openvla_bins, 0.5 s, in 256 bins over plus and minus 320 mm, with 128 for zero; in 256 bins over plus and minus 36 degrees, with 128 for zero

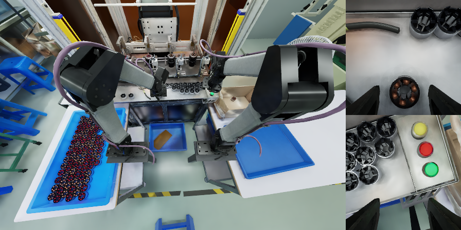R 232 -173 631, 9 8 99, 97 20 -10, 52. L -95 -156 679, -6 -8 99, 100 -5 6, 51. Camera 565, 1 -47 -88

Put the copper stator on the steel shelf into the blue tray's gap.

128 128 128 128 128 128 148 128 129 130 128 128 128 149
